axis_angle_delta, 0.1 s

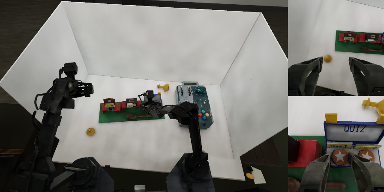R 452 -85 64, 67 1 -74, 1 -100 0, 35. L 297 262 434, 45 5 -89, 9 -100 -1, 50. Camera -167 -8 1059, 57 -4 -82, -6 -100 1

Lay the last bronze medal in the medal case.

right position: 0.0 0.2 0.0; rotation: -0.04 0.98 -0.21 0.1; gripper: 0.0
left position: 0.0 0.0 0.0; rotation: -0.32 0.22 -0.92 0.1
